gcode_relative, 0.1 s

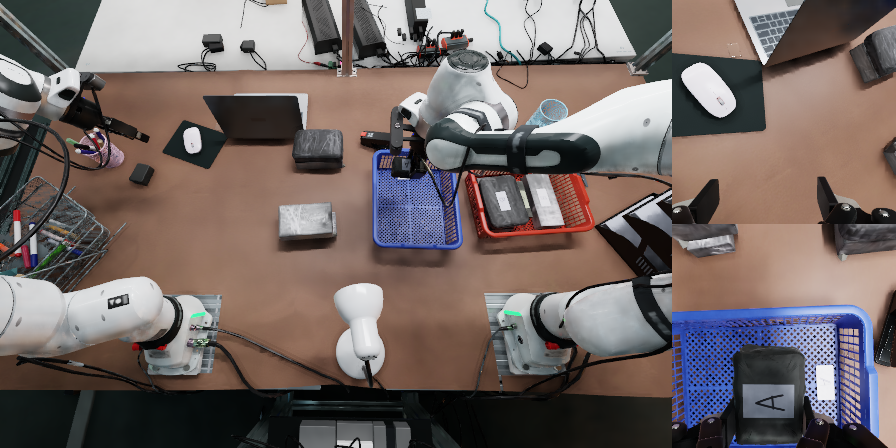R 408 -168 199, -3 8 -100, 100 -9 -3, 54. L 497 618 238, 10 -44 -89, -41 -83 37, 82. Camera -11 34 933, 32 2 -95, 0 -100 -2

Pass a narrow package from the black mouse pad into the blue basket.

T1 G91 G1 X0.0 Y0.0 Z-1.5 A-0.5 B-0.2 C0.2 S13.6
T2 G91 G1 X0.3 Y3.1 Z-0.5 A0.4 B0.2 C0.2 S82.0
